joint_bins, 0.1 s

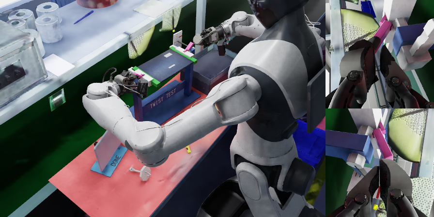R joints -58 -25 63 -106 -123 -18 -37, 465 -167 332, 45 85 -26, 12 23 96, 0. L joints 32 -25 -35 -80 118 0 63, 483 231 337, 26 -93 -26, -7 25 -97, 0. Camera -311 890 1140, 49 -52 -69, -73 -69 0

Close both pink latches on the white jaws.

129 126 127 127 127 126 130 0 128 128 128 127 128 128 127 0
